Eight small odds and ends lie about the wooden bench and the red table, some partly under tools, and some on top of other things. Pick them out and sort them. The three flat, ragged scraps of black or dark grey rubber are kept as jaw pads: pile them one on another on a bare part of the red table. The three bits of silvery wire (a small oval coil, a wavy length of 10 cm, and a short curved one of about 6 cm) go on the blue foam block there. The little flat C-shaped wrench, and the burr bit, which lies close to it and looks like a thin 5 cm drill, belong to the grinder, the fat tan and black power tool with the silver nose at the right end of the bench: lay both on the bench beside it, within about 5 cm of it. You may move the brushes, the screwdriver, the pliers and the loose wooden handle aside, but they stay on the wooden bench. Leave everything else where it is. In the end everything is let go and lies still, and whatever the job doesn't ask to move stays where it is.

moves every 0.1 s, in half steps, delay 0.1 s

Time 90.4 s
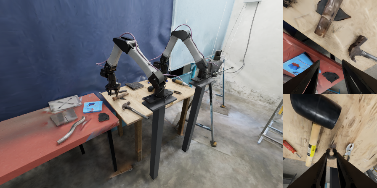C530 R552637542502600499558499581022 L442637486498600501597502474052

R552496548502504499490 L519502526497518495500
R560496555502504499490 L521502532497520497500
R553496544 L519500526497518497500
R555496546500504500490 L522500527497518497500
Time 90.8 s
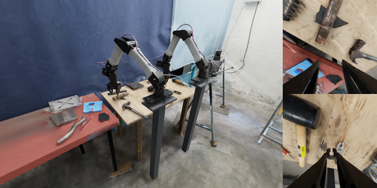C530 R558637549501600500561499579022 L443637490498600501595502467052

R556496547500504500490 L520500528497520495500
R564496554499506498490 L521500534497520497500
R553496544 L521500525497518495500
R551498547499504498490 L523500525497518495500
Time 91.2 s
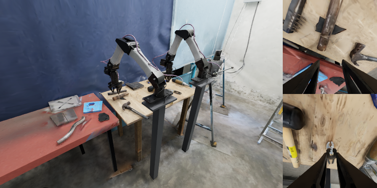C530 R567637558501600499565500576022 L445637496498600501591502459052

R550500549499504498490 L521502525495518495500
R560502555499506498490 L522504529495520497500
R554506542497504497490 L521504524497518497500
R559520534495504495490 L522504521495518495500
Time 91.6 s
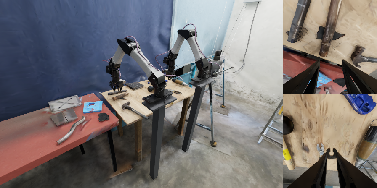C530 R575635570499600502570499572022 L447637503498600501587502450052

R558532532492504494490 L518504520495518495500
R565540537492506494490 L517506527497518497500
R557534527492504494490 L519506518497516497500
R552544524493504496490 L521508517495516497500
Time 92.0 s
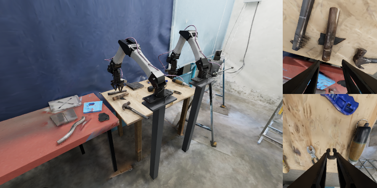C530 R582637578499600503572499569022 L448638507498600501583502445052

R544556519493504496490 L519510518495516495500
R542566518493504496490 L517512518495516497500
R533550506493504496490 L515508509495512497500
R523546500495502497490 L515510502495510497500
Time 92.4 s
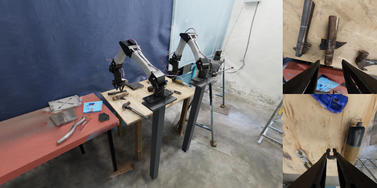C530 R588643584500600501575499567022 L449639512498600501579502439052

R512544497 L511512501495510497500
R509550496 L509514504497510497500
R512550489495502497490 L511512503497510497500
R512538489 L513508501497508497500
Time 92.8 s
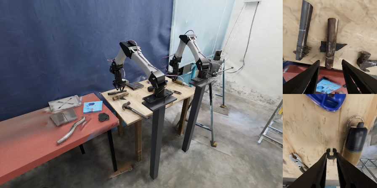C530 R590649586500600501575499566022 L450641513499600501576501435052

R510532491 L511508501497508497500
R510532491 L508508500497508497500
R510534491 L508510500497508497500
R511536487 L512512497497508497500
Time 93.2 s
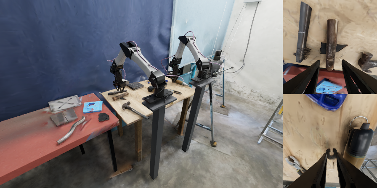C530 R590652586500600501575499566022 L450642514499600501574501433052

R511536485 L512512497497508497500
R511532487 L510510497498506499500
R511526487 L510506499498506499500
R511520487 L508504500
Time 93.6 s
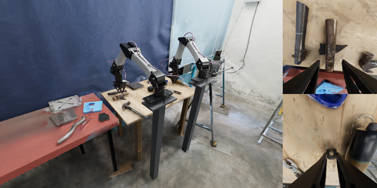C530 R590655586500600501575499566022 L451644514500600500573500432052

R511518487 L506504500
R511518487 L506504498
R511518485 L506504498
R511516485 L504502499
